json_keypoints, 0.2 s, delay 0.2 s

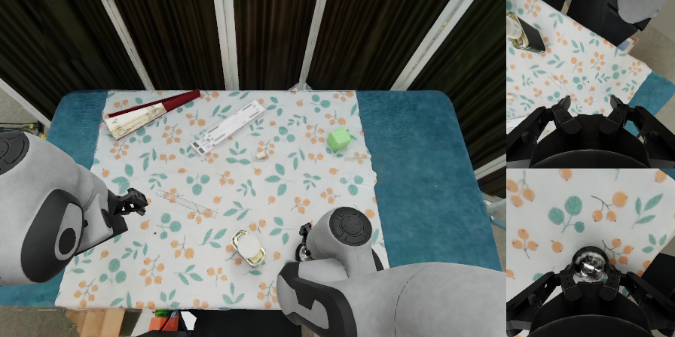R 312 -193 33, -3 -1 -100, -88 -47 3, 62. L 344 259 212, 0 0 -100, -52 86 0, 82. Camera 215 -34 818, 40 2 -92, 5 -100 0
{"right": {"points": [315.5, -192.3, 153.4, 348.8, -173.6, 32.4, 276.1, -212.3, 34.5]}, "left": {"points": [343.5, 259.3, 331.8, 317.5, 303.3, 211.7, 370.2, 215.6, 211.8]}}

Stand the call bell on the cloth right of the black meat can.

{"right": {"points": [321.8, -191.7, 149.0, 339.9, -182.3, 28.9, 302.5, -202.6, 29.2]}, "left": {"points": [343.5, 259.3, 331.8, 317.5, 303.3, 211.7, 370.3, 215.5, 211.8]}}
